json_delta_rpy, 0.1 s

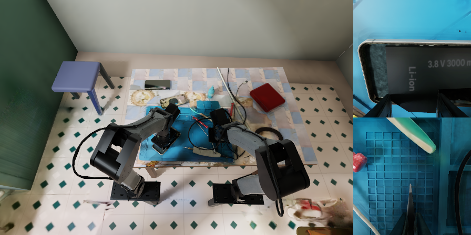R 262 -146 21, 32 -2 -95, 0 -100 2, 8. L 209 104 34, -6 -1 -100, 80 -60 -4, 43. Camera -92 36 865, 47 2 -88, 3 -100 -1

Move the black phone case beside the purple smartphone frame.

{"right": {"grip": 0.00}, "left": {"rotation": {"roll": 0.1, "pitch": 0.1, "yaw": 0.0}, "grip": 0.40}}
